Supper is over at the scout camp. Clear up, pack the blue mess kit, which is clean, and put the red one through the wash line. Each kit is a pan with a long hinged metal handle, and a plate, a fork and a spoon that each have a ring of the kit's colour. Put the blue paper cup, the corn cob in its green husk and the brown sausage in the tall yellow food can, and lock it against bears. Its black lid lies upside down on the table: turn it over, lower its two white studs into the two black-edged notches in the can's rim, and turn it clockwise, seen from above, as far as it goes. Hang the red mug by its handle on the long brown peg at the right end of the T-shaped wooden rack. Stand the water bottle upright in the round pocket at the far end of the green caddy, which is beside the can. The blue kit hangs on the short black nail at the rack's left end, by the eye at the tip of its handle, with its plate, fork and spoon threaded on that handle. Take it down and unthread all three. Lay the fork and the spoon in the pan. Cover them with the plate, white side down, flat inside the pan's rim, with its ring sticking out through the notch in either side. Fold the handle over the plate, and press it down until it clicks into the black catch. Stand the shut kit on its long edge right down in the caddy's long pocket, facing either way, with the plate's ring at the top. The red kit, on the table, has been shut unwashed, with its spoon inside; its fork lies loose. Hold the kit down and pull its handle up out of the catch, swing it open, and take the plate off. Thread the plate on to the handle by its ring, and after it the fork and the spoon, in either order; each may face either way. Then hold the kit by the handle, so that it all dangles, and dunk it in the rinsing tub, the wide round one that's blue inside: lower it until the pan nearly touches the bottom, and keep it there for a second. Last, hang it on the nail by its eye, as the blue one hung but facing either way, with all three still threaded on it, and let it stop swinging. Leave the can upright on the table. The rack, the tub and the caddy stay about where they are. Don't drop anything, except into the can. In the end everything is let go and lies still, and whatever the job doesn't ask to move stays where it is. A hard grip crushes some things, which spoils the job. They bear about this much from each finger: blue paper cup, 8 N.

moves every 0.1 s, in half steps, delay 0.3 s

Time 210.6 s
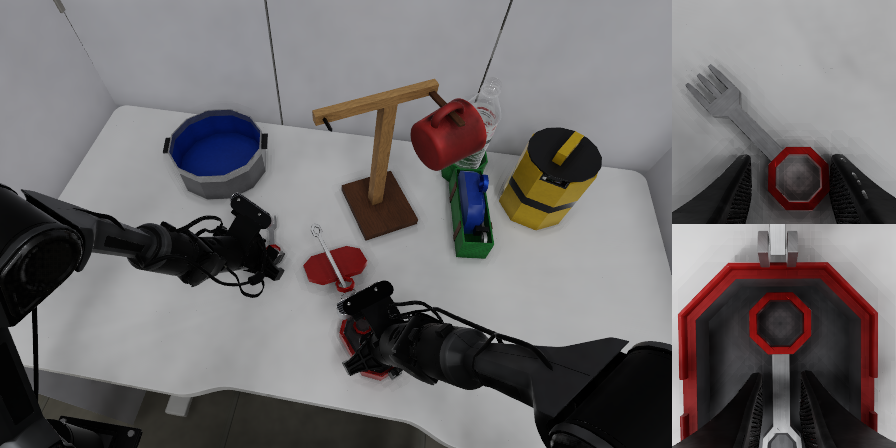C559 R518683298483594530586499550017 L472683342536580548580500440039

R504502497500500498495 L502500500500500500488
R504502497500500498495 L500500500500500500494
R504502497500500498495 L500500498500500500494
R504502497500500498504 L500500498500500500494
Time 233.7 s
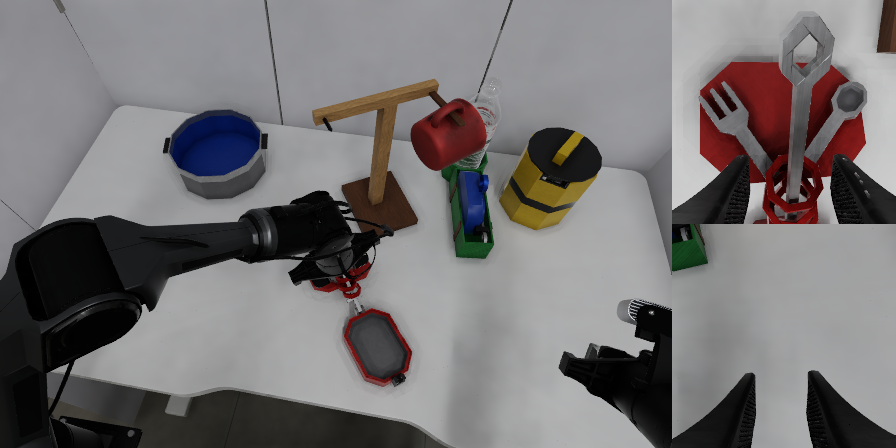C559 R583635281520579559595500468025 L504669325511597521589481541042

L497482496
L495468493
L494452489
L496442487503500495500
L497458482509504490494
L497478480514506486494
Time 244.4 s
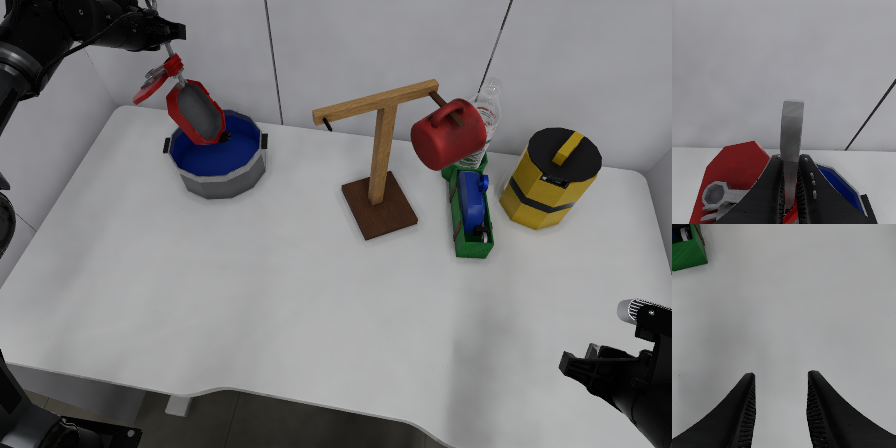C559 R583635281520579559595500468025 L433608399515563576599496485006

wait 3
L502516500
L504530499
L506556501
L507574503
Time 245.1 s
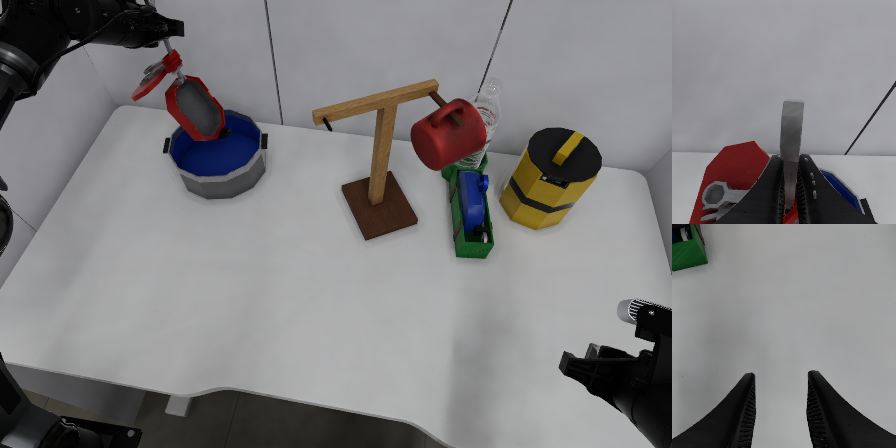C559 R583635281520579559595500468025 L433607399515562577599496485006

L507580503
L509578503
L511566502
L511558504
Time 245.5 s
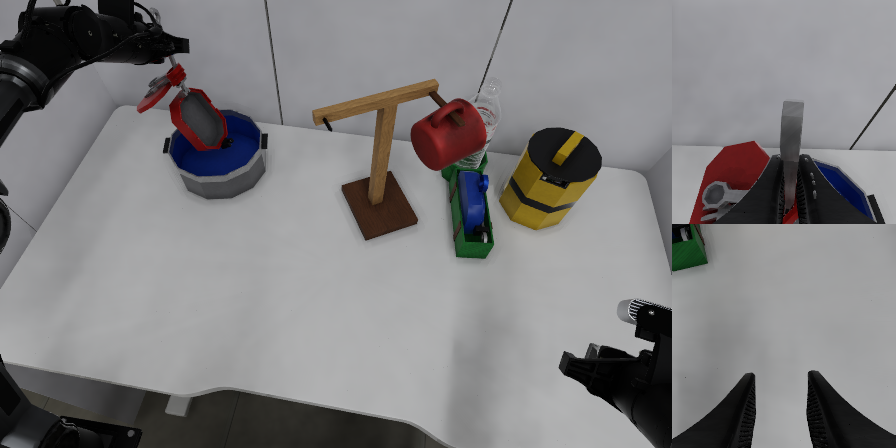C559 R583635281520579559595500468025 L433615399514562577599496485006

L511548502
L509544503
L508532501
L508524501
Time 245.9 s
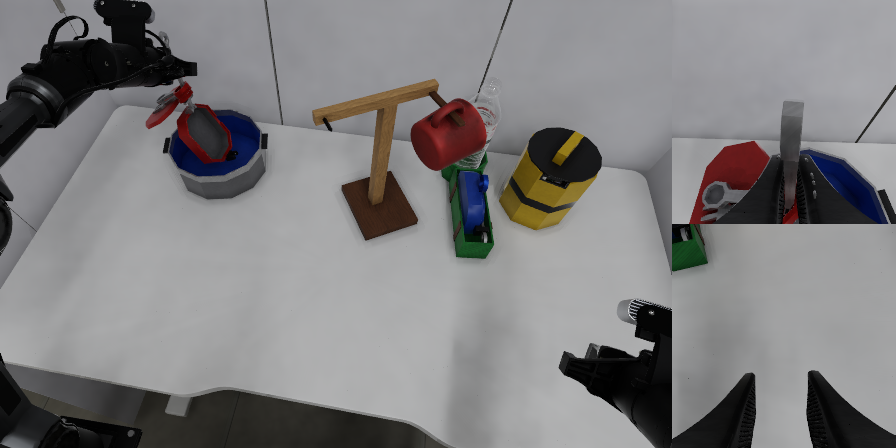C559 R583635281520579559595500468025 L433624399514561578599496485006

L508518499
L508516499
L508516499
L508516499
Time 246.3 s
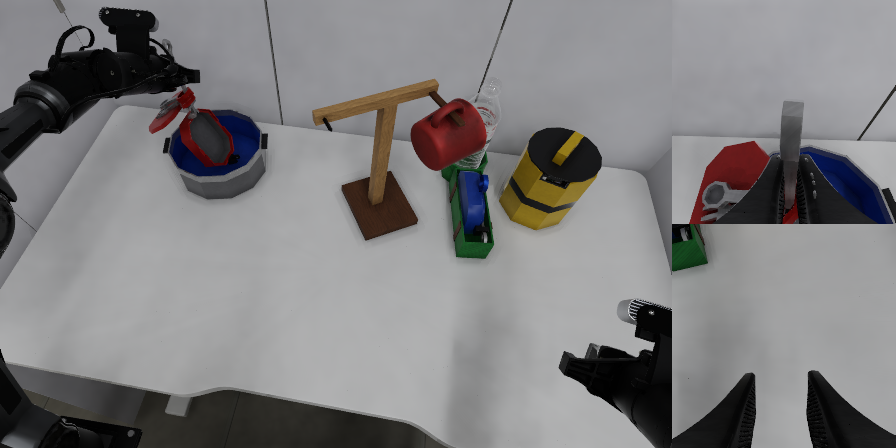C559 R583635281520579559595500468025 L433627399514561578599496485006

L506516499
L504512499
L502506500
hold
hold
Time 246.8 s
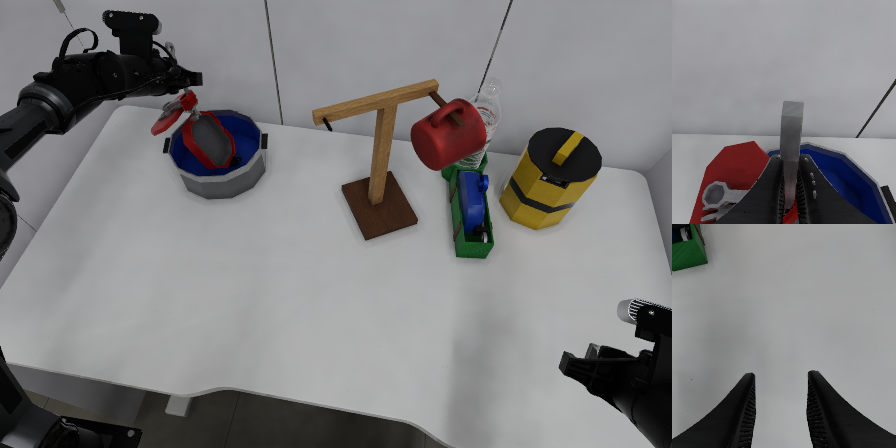C559 R583635281520579559595500468025 L434628399515562577599496485006

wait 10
L500482500
L500464500
L500436500
L500410498
L499400496
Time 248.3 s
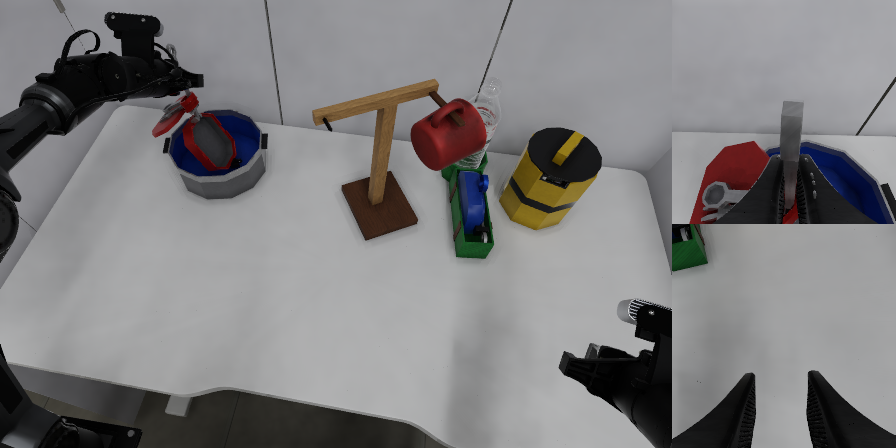C559 R583635281520579559595500468025 L434629399515562577599495485006

L499400494
L504420487498502500494
L509440482496504501495
L533468464494514501494
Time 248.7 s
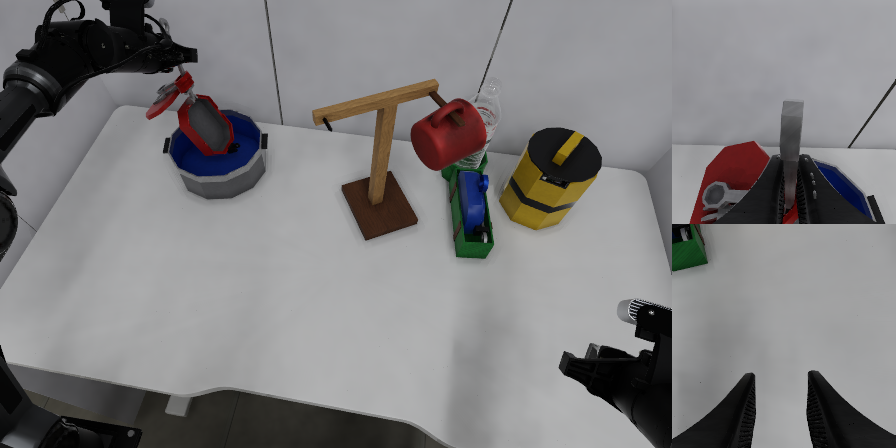C559 R583635281520579559595500468026 L435617400515562577599495485006

L555486450494524501495
L575498437496532501494
L585506429494536501494
L585510427494536501494
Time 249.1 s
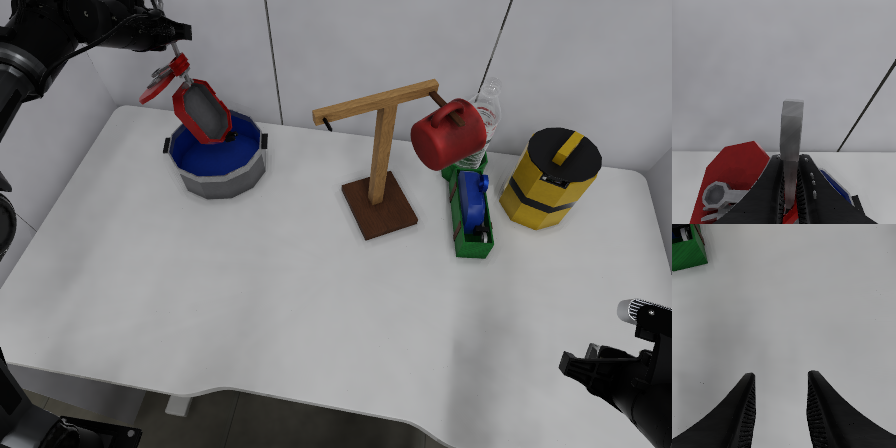C559 R583635281520579559595500468026 L437608398518562576598495481006

L583508427496536501494
L583510425496536501494
L584514423496536501495
L586516421498538500494
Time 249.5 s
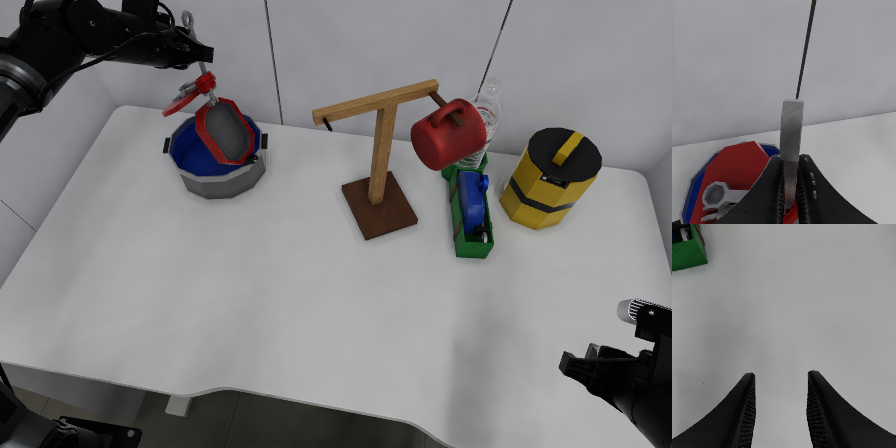C559 R583635281520579559595500468026 L451609387532565569593494463006

L586518419498538498495
L584518419500538498494
L582518419500536498494
L580518420500536498494
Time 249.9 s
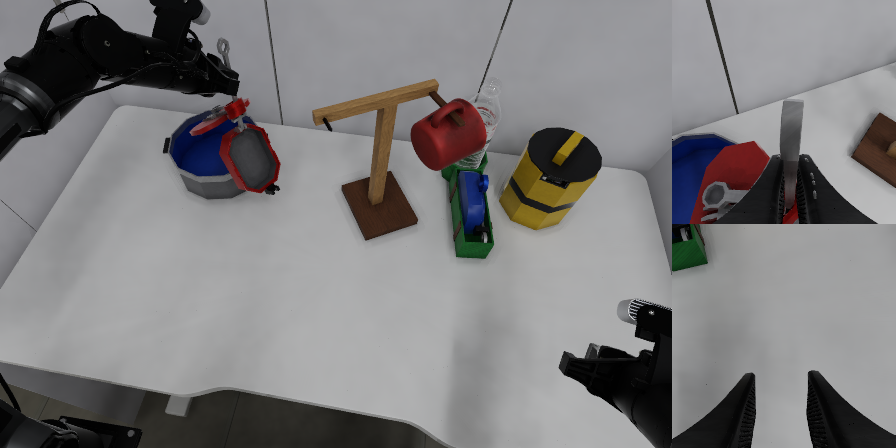C559 R583635281520579559595500468026 L465612374545566560583493445006

L580520420500536498494
L580522420499536496494
L580522422499536496494
L579520426499534496494
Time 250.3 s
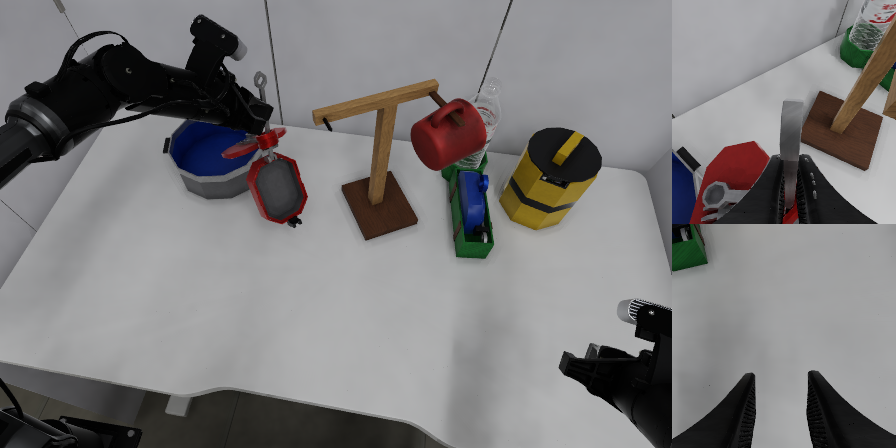C559 R583635281520579559595500468026 L478616361557566549570493429006

L579518428501532496494
L577518439501530494494
L572518447501528494494
L561518463501522496494
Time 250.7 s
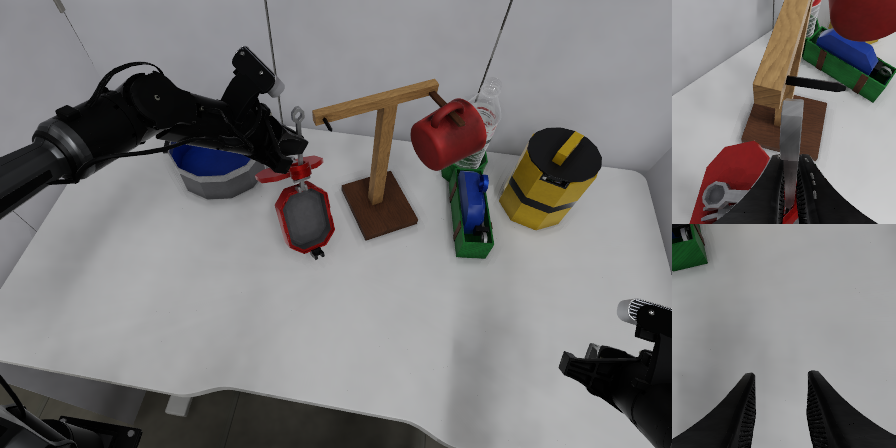C559 R583635281520579559595500468026 L490619351565566538557492418006

L551520477499518496494
L529520503497512496494
L510516525498508498494
L497506533498506498495
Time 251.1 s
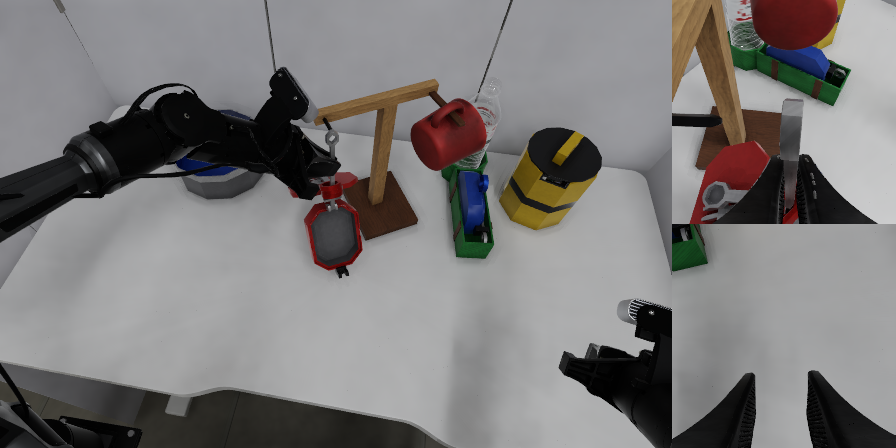C559 R583635281520579559595500468026 L502622342572563529542493410006

L491502530
L492500515496504499495
L498500502496504499495
L503500493495506497495
